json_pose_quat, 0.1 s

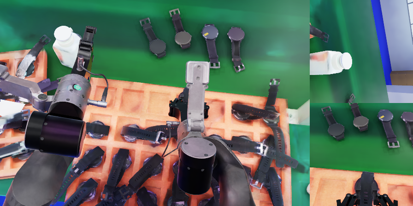R 440 -51 60, 74 2 -67, 2 -100 0, 19. L 500 171 177, 89 4 -45, 45 -17 88, 65. Camera 155 7 769, 36 2 -93, 8 -100 0
{"right": {"position": [0.440, -0.051, 0.060], "rotation": [0.007, -0.913, -0.010, -0.408], "gripper": 0.019}, "left": {"position": [0.500, 0.171, 0.177], "rotation": [0.324, 0.645, 0.557, 0.411], "gripper": 0.065}}

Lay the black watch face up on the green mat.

{"right": {"position": [0.440, -0.053, 0.063], "rotation": [0.006, -0.912, -0.008, -0.410], "gripper": 0.000}, "left": {"position": [0.501, 0.169, 0.177], "rotation": [0.327, 0.648, 0.554, 0.408], "gripper": 0.064}}
